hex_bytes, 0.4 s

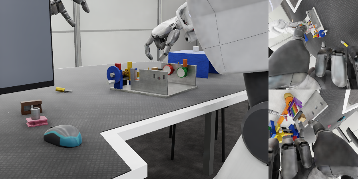R 79 125 1189, -22 94 -27, 80 2 -60, 29, tips -52 -78 196, -49 -114 196, -28 -79 94, -8 -80 88, 11 -86 81. L -170 -17 1007, 65 75 7, -64 50 59, 67, tips -58 61 193, -58 142 194, -26 85 90, -5 87 85, 13 92 75. Camera 251, 0 20 98, 100 0 0

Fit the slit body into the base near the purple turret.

7EE7F478E800800800AE58008008008008008008008008008008008008008008008027FF8068027F480043A800800800800800800800800800800800800800800800
